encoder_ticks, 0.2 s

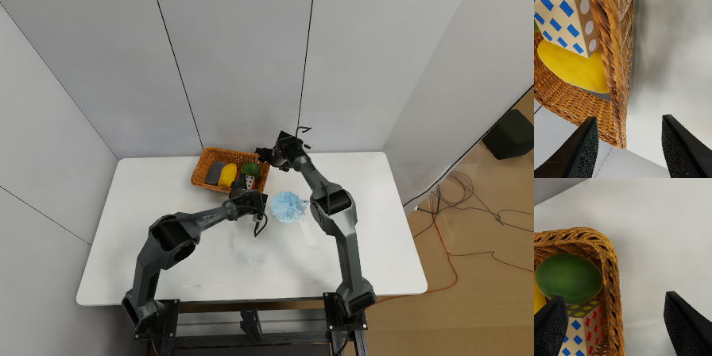R joints 23 126 -108 4 51 39, 506 -92 135, 38 19 -90, -28 -91 -31, 67. L joints -51 122 -86 48 63 20, 380 58 124, 56 35 -75, -83 23 -51, 44. Camera -132 -49 1020, 54 -2 -84, -4 -100 -1
2311,3482,821,2088,2623,2495,67,1468,3436,1074,2589,2768,2270,44

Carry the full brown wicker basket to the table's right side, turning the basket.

2314,3483,818,2093,2624,2491,67,1467,3446,1062,2613,2765,2257,44
